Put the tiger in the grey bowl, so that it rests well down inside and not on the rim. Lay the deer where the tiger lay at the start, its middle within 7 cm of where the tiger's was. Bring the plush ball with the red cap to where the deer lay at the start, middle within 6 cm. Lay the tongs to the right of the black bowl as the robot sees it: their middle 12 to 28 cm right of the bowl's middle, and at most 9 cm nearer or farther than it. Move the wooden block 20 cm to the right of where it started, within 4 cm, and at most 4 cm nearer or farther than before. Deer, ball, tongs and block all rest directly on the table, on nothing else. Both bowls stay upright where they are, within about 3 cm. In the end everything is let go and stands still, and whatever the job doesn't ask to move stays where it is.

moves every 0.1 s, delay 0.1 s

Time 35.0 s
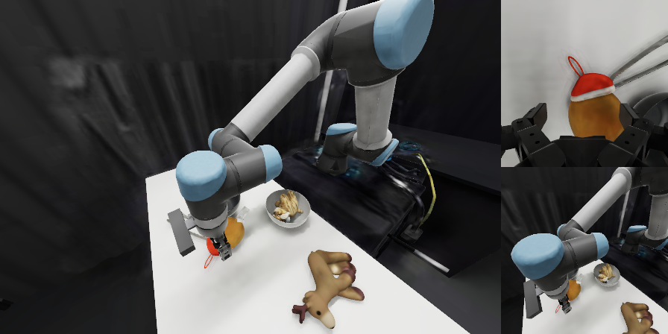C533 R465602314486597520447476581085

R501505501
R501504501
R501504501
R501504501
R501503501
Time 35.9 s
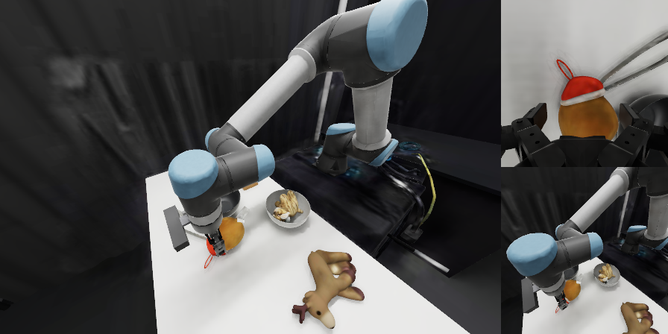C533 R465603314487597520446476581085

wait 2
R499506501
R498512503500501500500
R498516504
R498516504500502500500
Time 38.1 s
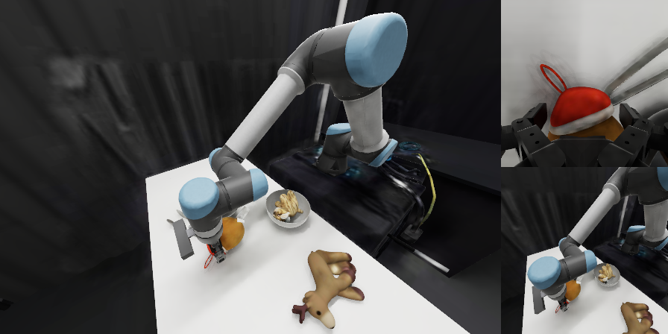C533 R462621318487597520449476583085

R500505501
R500503501
R499503501
R500503501
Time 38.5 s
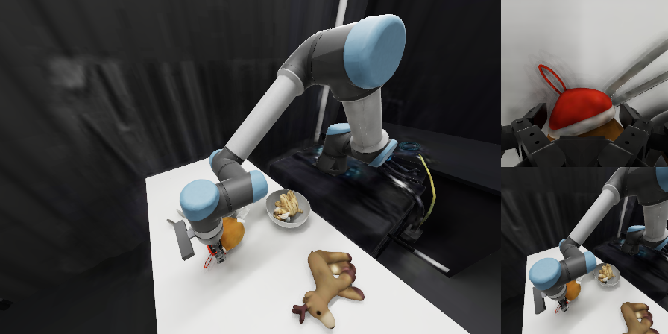C533 R462622318487597520449476583085

R500504501
R500503500
R499503500
R499503501
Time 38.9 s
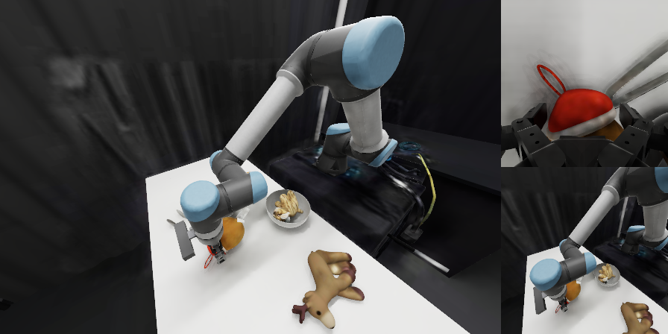C533 R462623319487597521449476583085

R499503501
R499502500
R500502500
R500503500
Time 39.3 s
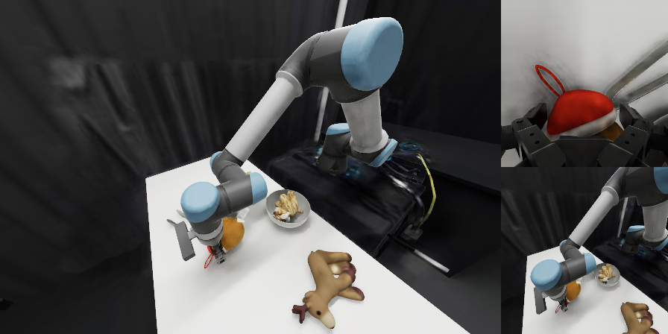C533 R462624319487597521449476583085

R499502500
hold
hold
hold
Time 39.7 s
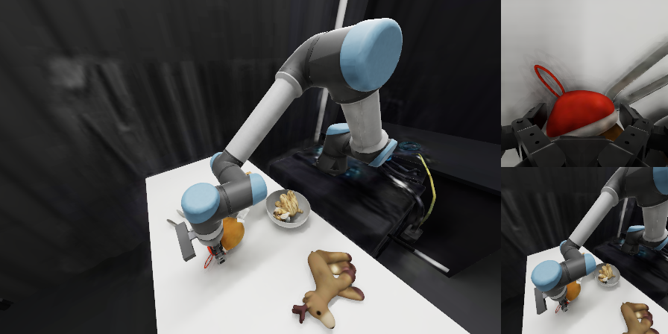C533 R462625319487597521449476583085

hold
R500500500500500500460
R500500500500500500460
R500499500500500500460
R500499500500500500460
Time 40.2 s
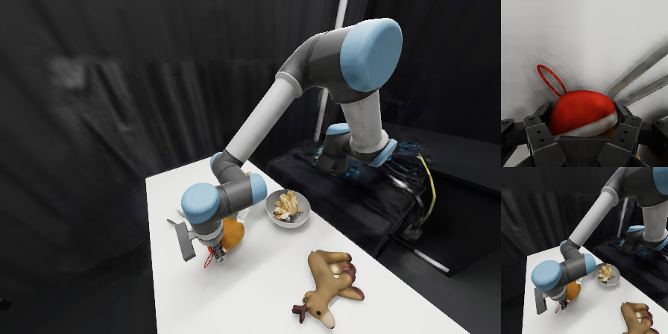C533 R462625319487597521449476583067

R500500500500500500460
R500499500500500500460
R500499500500500500460
R500499500
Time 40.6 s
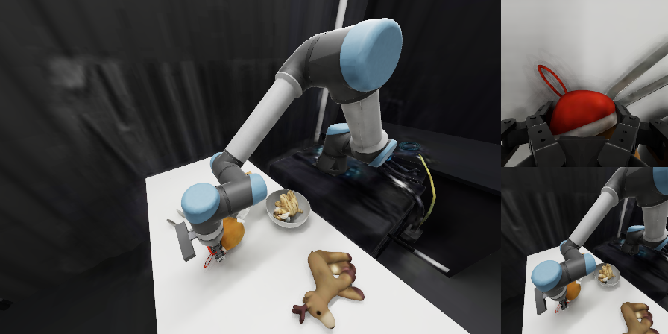C533 R462625319488597521449476583066

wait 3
R499493498
R499488497
R500483496
R500482496
R500482496
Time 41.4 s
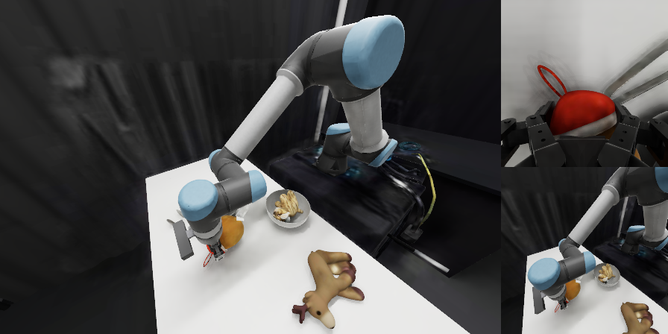C533 R462622318488597521449476582066

R500482496
R501488497
R500493497
R500498498
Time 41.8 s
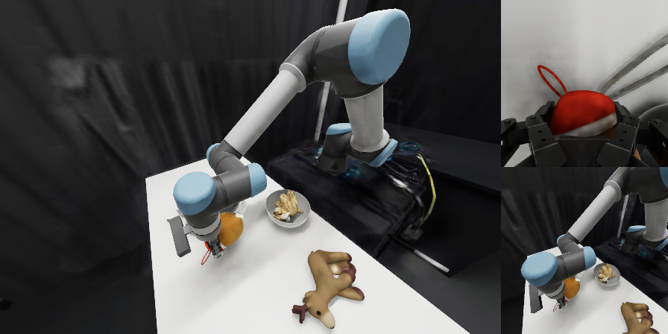C533 R462617318488597521449476582066

R500498498
hold
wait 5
R512502468
R538507409
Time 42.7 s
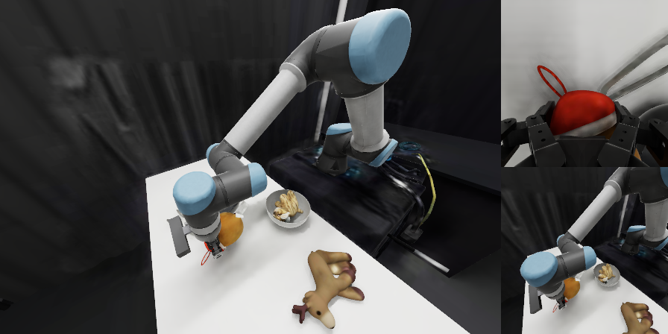C533 R462616316488597521449476583065

R553510385
R538509424
R514506478
R501504501
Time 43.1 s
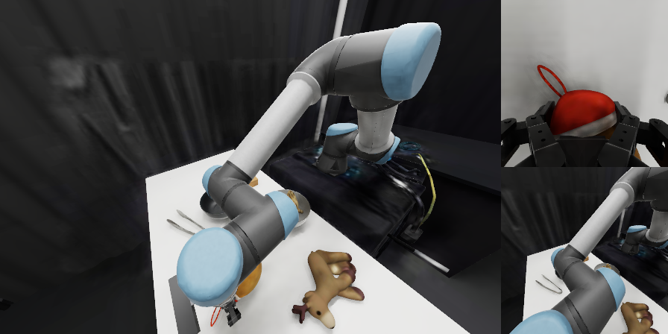C533 R476618286487597520449476583065

R501504501
R501503501
R500503501
R500502501
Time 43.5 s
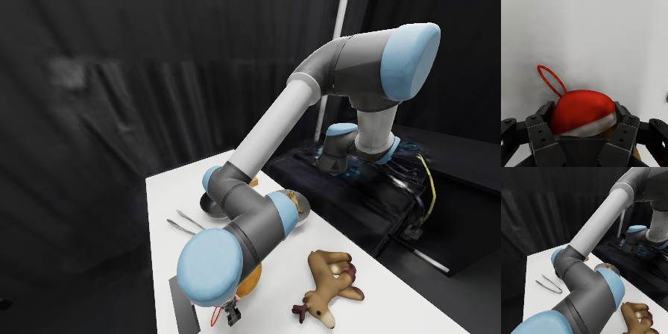C533 R476618287487597521449476583065

hold
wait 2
R500502500
R500504500
R500506500
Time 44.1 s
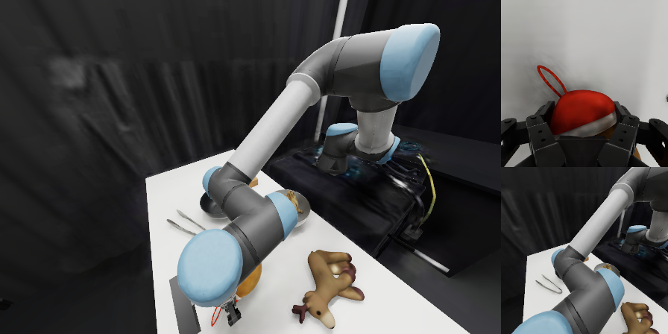C533 R476619287487597521449476583065

R500506500
R501505500
R501505500
R501504500
